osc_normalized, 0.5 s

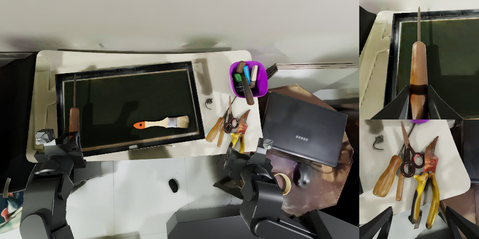R 549 54 193, 57 -13 -81, -29 -96 -5, 71. L 641 547 209, 78 -1 -62, -2 -100 0, 25. Camera 562 302 768, 18 -11 -98, -9 -99 10

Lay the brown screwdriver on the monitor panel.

[0.006, -0.009, -0.004, 0.006, -0.008, -0.011, -0.43, 0.000, 0.006, -0.055, 0.000, 0.001, 0.005, 0.66]
